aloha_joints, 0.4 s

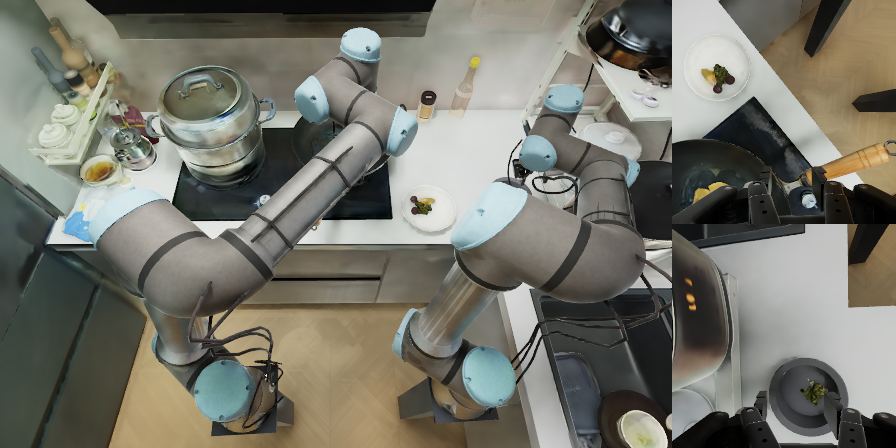R joints 54 -78 101 -120 -101 -32, 521 -553 191, 0 -22 -98, 8 97 -22, 55. L joints 47 -76 74 -88 -90 -91, 526 -29 329, 0 0 -100, -75 66 0, 41. Camera -97 48 1067, 50 -2 -87, -5 -100 0
[0.822, -1.325, 1.297, -1.542, -1.571, -1.592, 0.47, 0.942, -1.362, 1.755, -2.093, -1.756, -0.561, 0.63]

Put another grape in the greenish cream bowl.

[0.743, -1.016, 1.200, -1.756, -1.571, -1.670, 0.47, 0.942, -1.362, 1.755, -2.093, -1.756, -0.561, 0.64]
